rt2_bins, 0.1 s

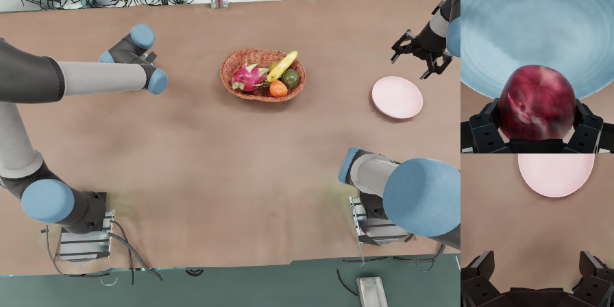R 328 -536 313, 0 -2 -100, -68 -73 1, 85. L 610 425 79, 34 54 -77, -84 54 1, 66. Camera -181 8 985, 36 0 -93, -4 -100 -1

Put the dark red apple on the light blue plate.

0 128 128 128 128 128 128 0 128 128 122 128 128 128 135
